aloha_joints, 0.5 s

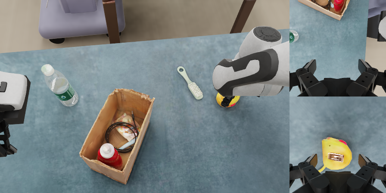R joints -8 20 2 -135 -1 155 77, 508 -299 47, 0 1 -100, -80 60 1, 85. L joints 5 -39 8 -153 6 112 54, 321 332 307, -3 1 -100, -100 1 3, 85. Camera 84 49 866, 48 -4 -88, -9 -100 0
[0.083, -0.685, 0.133, -2.664, 0.113, 1.951, 0.935, 1.00, -0.134, 0.354, 0.031, -2.354, -0.015, 2.702, 1.345, 1.00]

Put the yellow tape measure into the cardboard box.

[0.083, -0.685, 0.133, -2.664, 0.113, 1.951, 0.935, 1.00, -0.132, 0.419, 0.027, -2.342, -0.023, 2.762, 1.344, 1.00]
